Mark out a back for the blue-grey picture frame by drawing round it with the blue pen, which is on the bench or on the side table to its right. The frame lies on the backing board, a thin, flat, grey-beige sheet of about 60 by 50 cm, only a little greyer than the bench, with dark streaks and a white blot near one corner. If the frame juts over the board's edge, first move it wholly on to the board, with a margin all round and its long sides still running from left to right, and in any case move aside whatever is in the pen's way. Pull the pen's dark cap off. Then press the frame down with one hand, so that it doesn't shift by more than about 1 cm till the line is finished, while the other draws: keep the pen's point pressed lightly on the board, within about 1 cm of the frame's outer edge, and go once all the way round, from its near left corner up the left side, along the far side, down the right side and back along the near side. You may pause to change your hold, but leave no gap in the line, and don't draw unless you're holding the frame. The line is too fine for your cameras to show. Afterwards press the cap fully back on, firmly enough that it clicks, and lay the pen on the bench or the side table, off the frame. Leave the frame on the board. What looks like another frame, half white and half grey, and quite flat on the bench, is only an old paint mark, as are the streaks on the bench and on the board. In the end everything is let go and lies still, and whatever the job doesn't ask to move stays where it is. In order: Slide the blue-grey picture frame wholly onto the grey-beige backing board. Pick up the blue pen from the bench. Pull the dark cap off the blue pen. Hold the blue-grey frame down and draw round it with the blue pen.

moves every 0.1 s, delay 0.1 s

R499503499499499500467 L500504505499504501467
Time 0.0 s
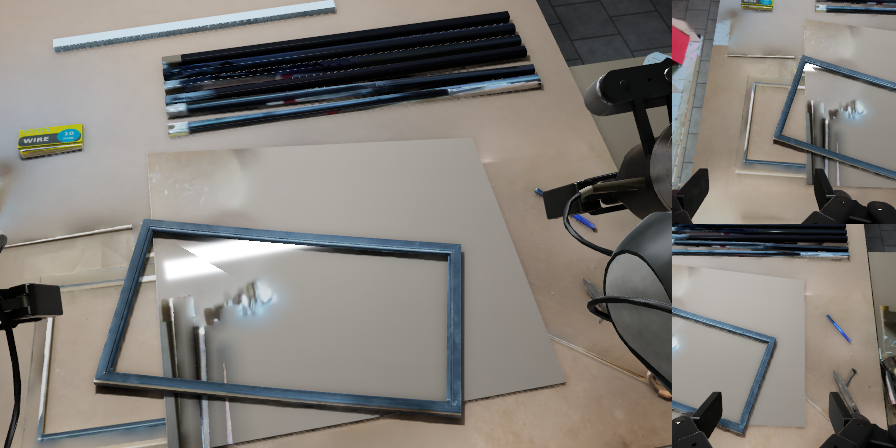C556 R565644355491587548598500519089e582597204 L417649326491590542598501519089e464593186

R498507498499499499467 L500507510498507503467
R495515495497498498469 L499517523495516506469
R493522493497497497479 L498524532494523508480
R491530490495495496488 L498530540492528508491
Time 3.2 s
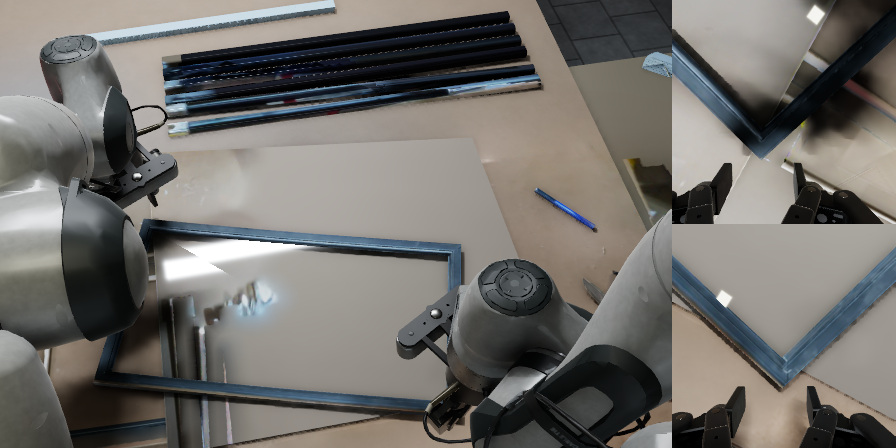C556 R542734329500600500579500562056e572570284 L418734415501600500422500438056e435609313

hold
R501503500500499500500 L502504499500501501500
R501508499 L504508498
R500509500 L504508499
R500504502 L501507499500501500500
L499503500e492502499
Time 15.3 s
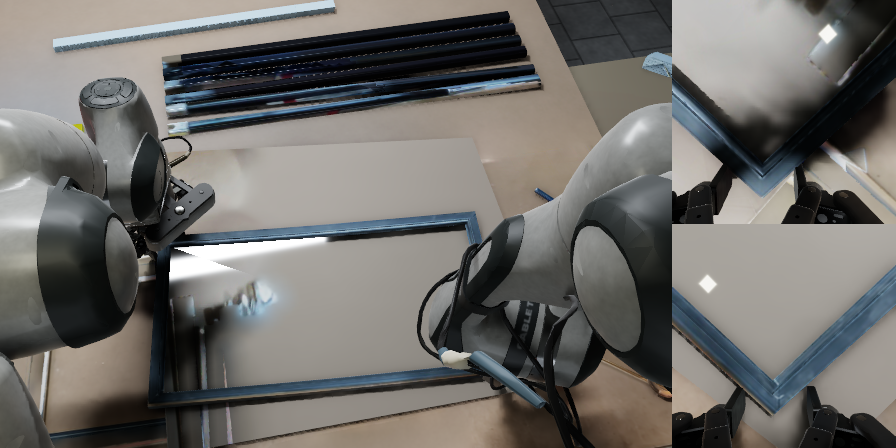C556 R562741349500600500564500576056e558575298 L430741403500600500435500424057e436602309

R508500507500497500500 L506500496500498500500
R508501507 L506500496500498500500
R507501507500498500500 L505500497500498500500
R507501506500498500500 L505500497500498500500
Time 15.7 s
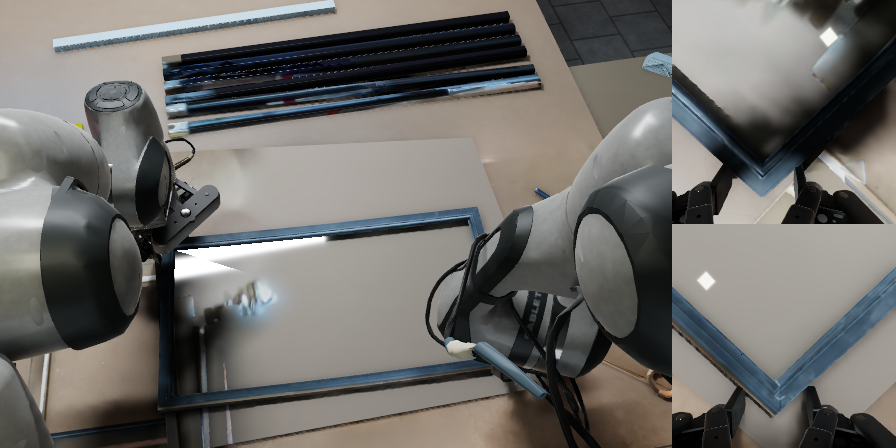C556 R566741352500600500562500579056e559576300 L432741401500600500437500423057e437601308

R507500506500498500500 L505501496500497500500
R507500506500497500500 L506501496
R507500507 L506501496500498500500
R508501507499498500500 L506500496
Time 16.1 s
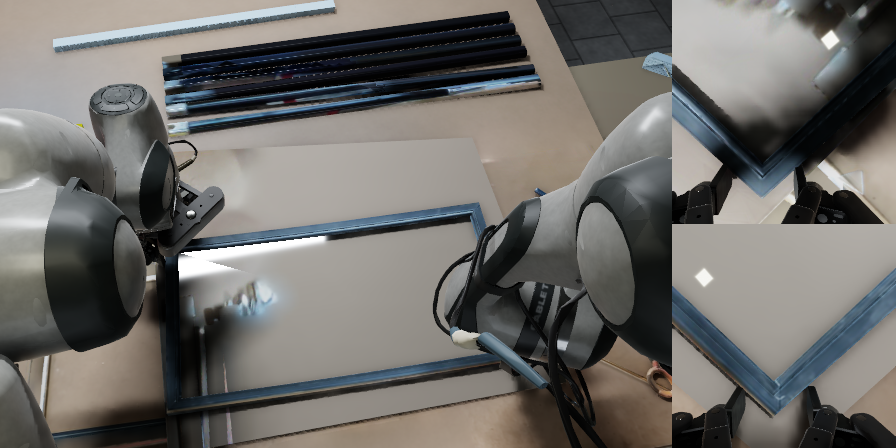C556 R568741354500600500560500580056e559576301 L433741400500600500439500421057e438601308

R507501506 L505500496500498500500
R506500506500498500500 L505500497
R505500504 L504500498500498500500
R504500503 L504500499
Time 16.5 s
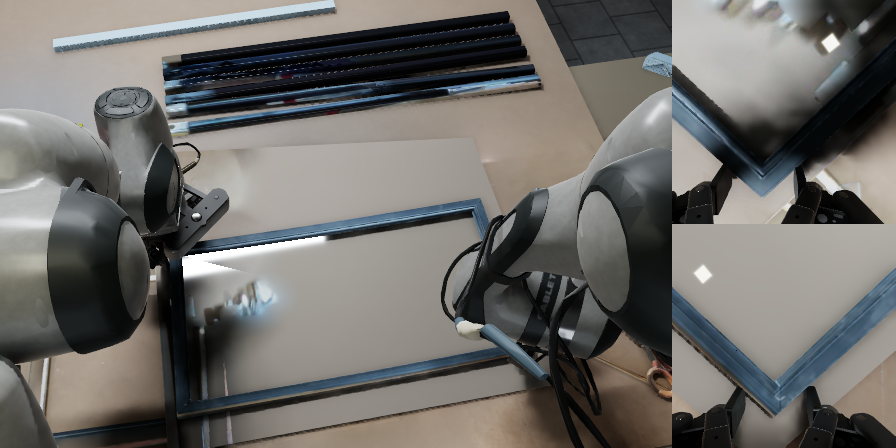C556 R571741356500600500558500582056e560577302 L435741399500600500441500419057e439600307

R503500503 L503500499
R502500502500499500500 L503500499
R504499499 L498499502
R508498495 L494497505
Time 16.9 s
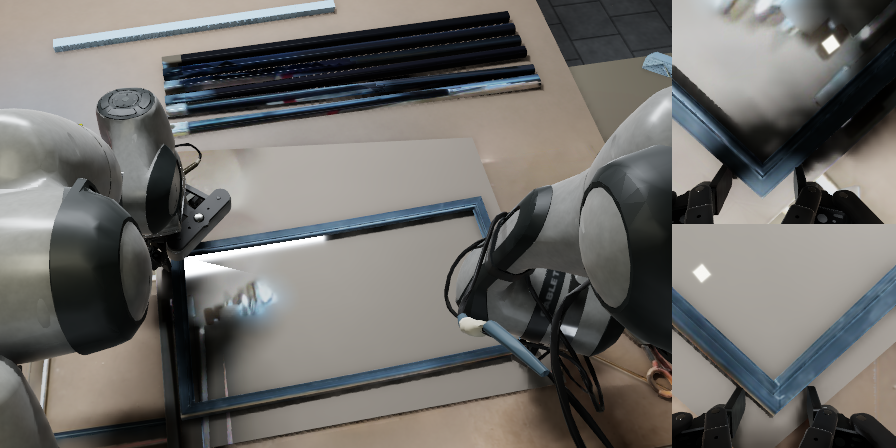C556 R572741357500600500557500582056e561577301 L435741398500600500442500419057e439599307

R508484494 L493483506
R506470494 L492471506
R500462494 L496462503
R501464494 L497464501
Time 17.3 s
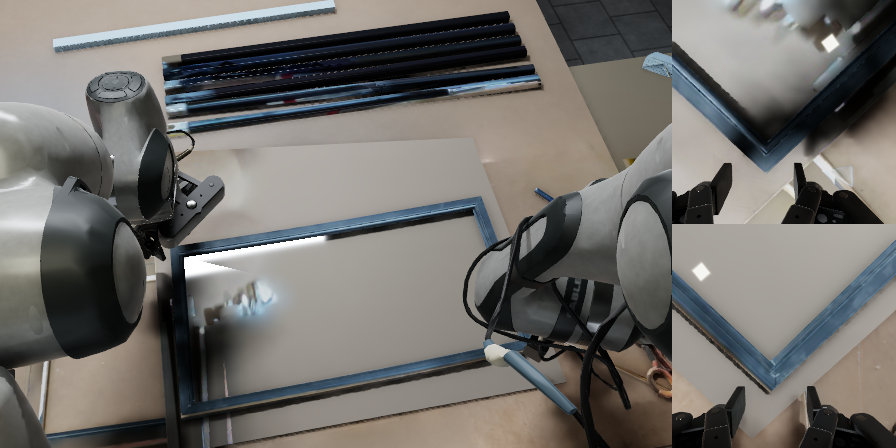C556 R575733356500600501557499582056e565573294 L434733400500600500442500419057e439597305

R503472496 L498473501
R501477496 L497478501
R500487496 L498486501
R500492497 L498490501
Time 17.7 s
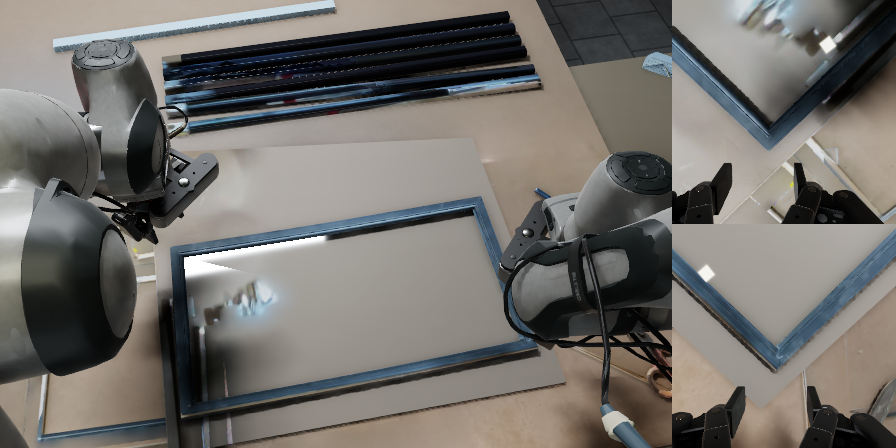C556 R576721355500600500557500582056e575569279 L433722400500600500442499419056e439591300

R499497498 L498496502
R499499498 L499498502
R500500498 L498499502
R500500498 L498499502
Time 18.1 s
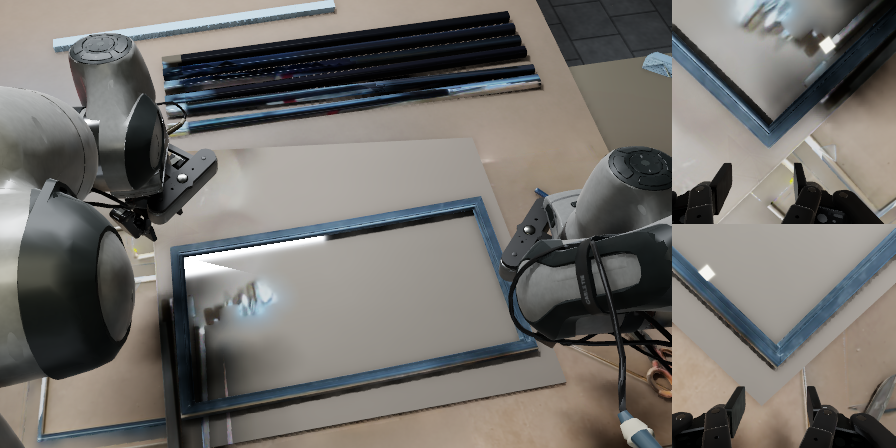C556 R575721355500600500557500582056e577569277 L433721400500600500442499419056e439591299

R500500498 L498499502
L499499502
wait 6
L499497500e501499499
L497488503501500501500e504495495
L494474505503500504500e509489490
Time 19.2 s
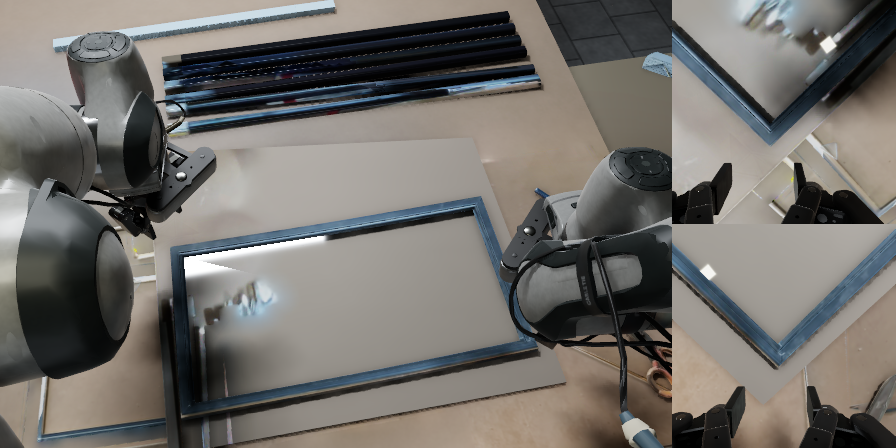C556 R575721355500600500557500582056e577569276 L433720401500600500442500419056e439590298

L493458507505501506500e515483483
L494446507506501506500e518479476
L493435508508501506500e518477471
L494425507510501505500e516475465
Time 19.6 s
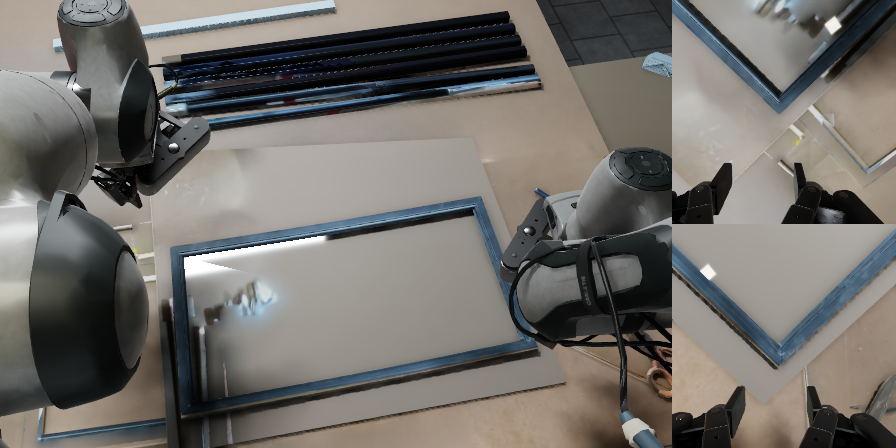C556 R575721355500600500557500582056e577569276 L430701405493599509440503420056e444584291

L497416503511500504500e513474458
L499411498512500501500e507475452
L500410493512500499500e499478449
L500415486512500495500e490481446
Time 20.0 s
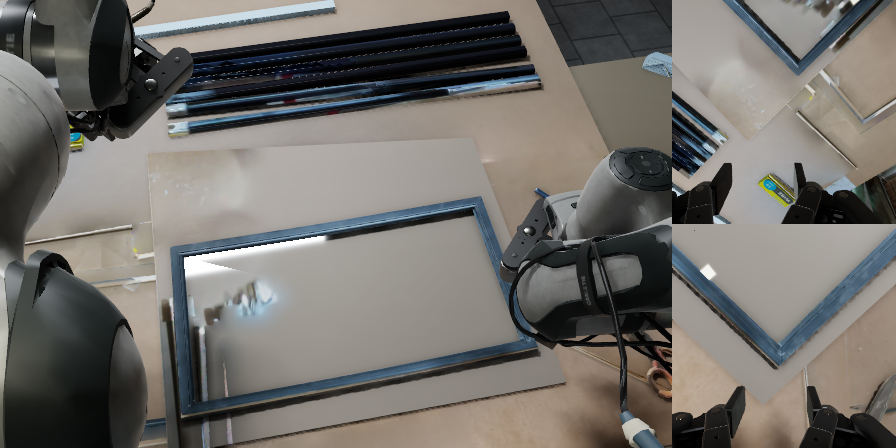C556 R575721355500600500557500582056e577569276 L429665408490596526440515422056e447574274

L498422481512500492500e480486446
L496433478511501488500e469491448
L497449476510502483500e455498452
L496461475508502478500e441505455
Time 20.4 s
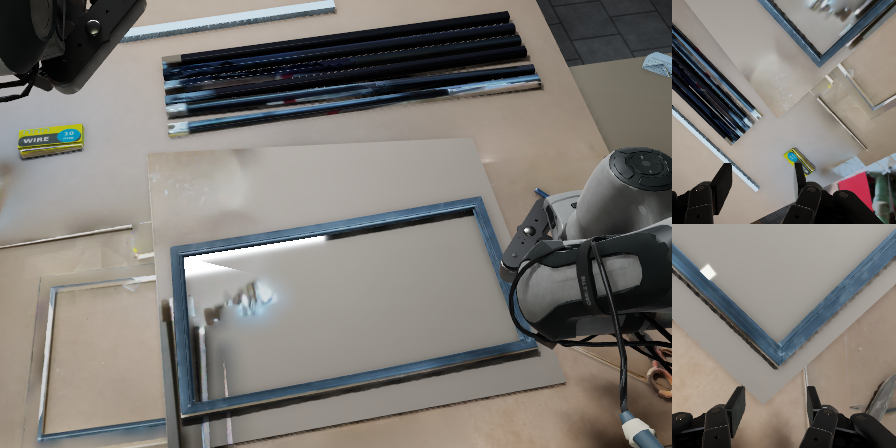C556 R575721355500600500557500582056e577569276 L428635402501591541442534426056e438569255

L493480472505503475500e431513461
L497506479501505476500e433520478
L508524490498506478500e441525495
L514537493495507477500e443530505
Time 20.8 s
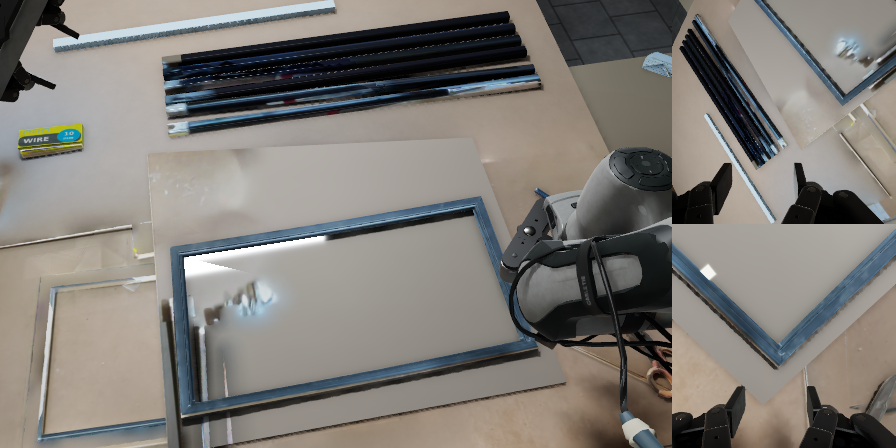C556 R575721355500600500557500582056e577569276 L426629392533584544455555430056e413575243

L518548493493507477500e444535512
L524555494492507479500e451536517
L531557494491508481500e459536522
L533555494491508484500e467534525
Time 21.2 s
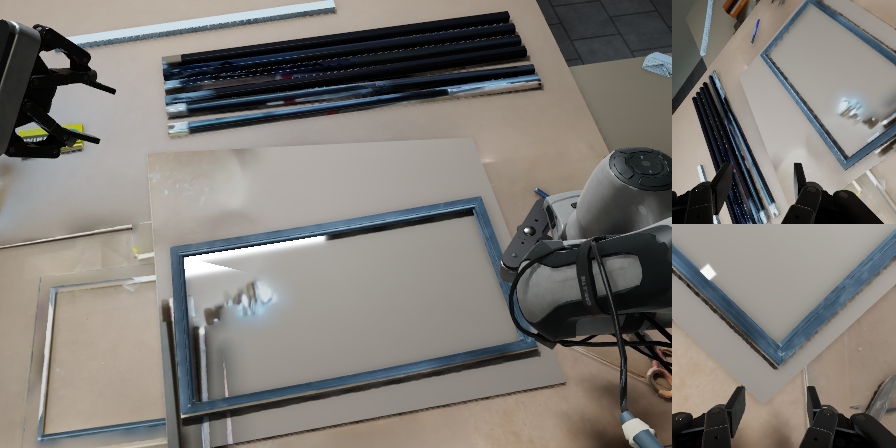C556 R575721355500600500557500582056e577569276 L434649388562573529466559427056e393588248

L532549492491507486500e474531524
L528541492492505489500e482525520
L522530493494504493500e488518515
L514518496497503496500e494511510
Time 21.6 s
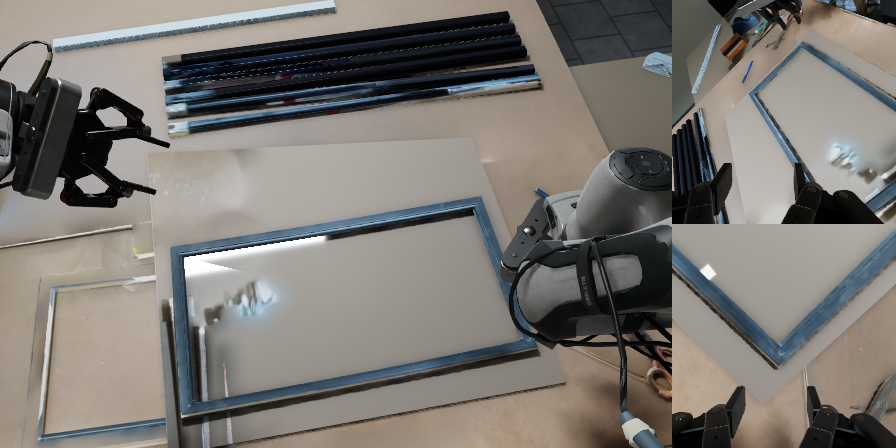C556 R575721355500600500557500582056e577569276 L446668385576563515469555423056e383599257

L506508498e498504505
L501503499
L501502499
L502502499
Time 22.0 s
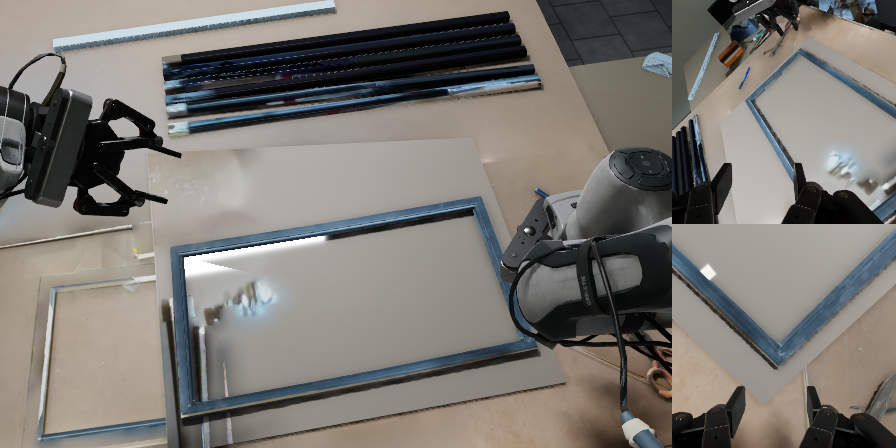C556 R575721355500600500557500582056e577569276 L448670384578562512469555422056e382601259

L502502499
L502502500
hold
hold
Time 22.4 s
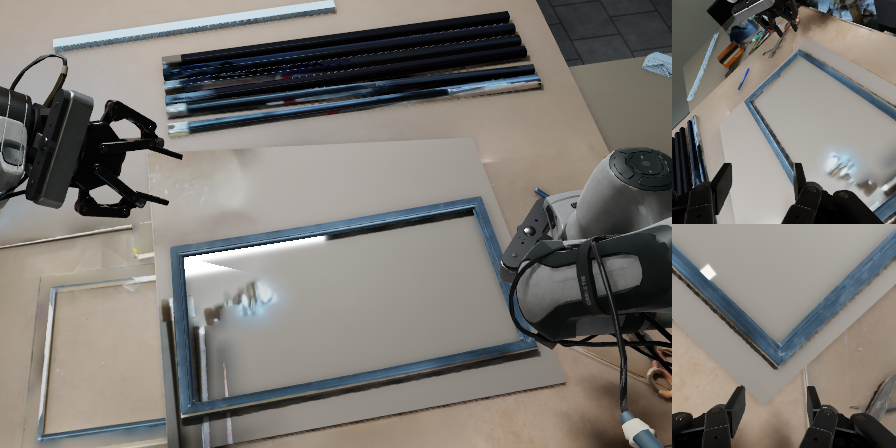C556 R575721355500600500557500582056e577569276 L449671384578562512469554422056e382601259

hold
hold
R500493500500500500470
R500486501500500500470
